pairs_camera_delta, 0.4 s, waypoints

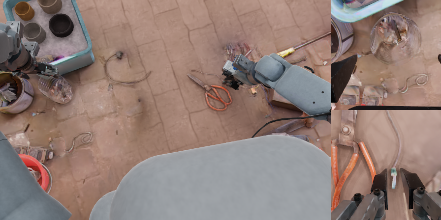R 245 -118 1228, -30 3 95, 48 -86 18, 19. L -422 -110 1041, 0 21 98, 100 -1 0, 100. Camera 1189, 0 -21 -98

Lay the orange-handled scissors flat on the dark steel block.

R: position x=-15 y=-1 z=-24 rotation rx=-0.1 ry=+0.3 rz=+1.1 grip=+3 | L: position x=+0 y=+0 z=+0 rotation rx=+0.1 ry=+0.1 rz=-0.1 grip=+1
